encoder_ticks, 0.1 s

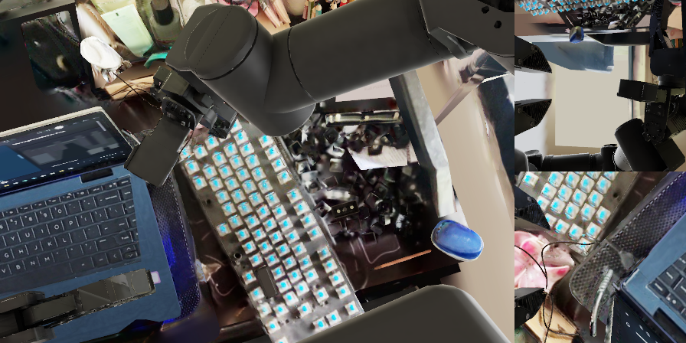R joints -90 -10 121 -90 -21 34 42, 441 47 45, 10 9 -99, 74 66 13, 66. L joints -63 82 -106 -109 112 37 -57, 227 150 215, 0 -100 0, 0 0 100, 33. Camera 160 40 1065, 17 -5 -98, -31 -95 0
1021,1934,3425,1028,1814,2430,2530,66,1328,2980,840,811,3322,2473,1398,33

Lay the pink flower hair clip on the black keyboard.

1018,1903,3383,947,1804,2532,2533,25,1328,2980,840,811,3322,2473,1398,34
